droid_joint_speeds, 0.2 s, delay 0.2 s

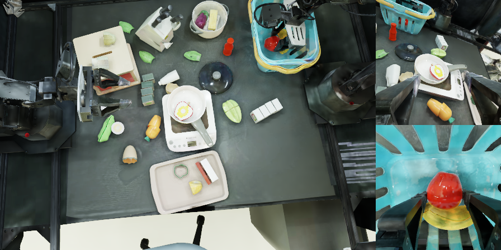R joints -60 -9 53 21 41 -72, 190 -296 36, -2 27 -96, 100 -2 -3, 48. L joints -1 -40 76 -7 -24 -17, 5 163 187, 2 -98 -21, -92 -10 38, 60. Camera -219 24 783, 21 -1 -98, -9 -100 -1

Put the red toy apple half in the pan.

[0.34, -0.43, -0.25, -0.17, 0.35, 1.13, 0.93, 0.00, 0.00, 0.00, 0.00, 0.00, 0.00, 0.00]
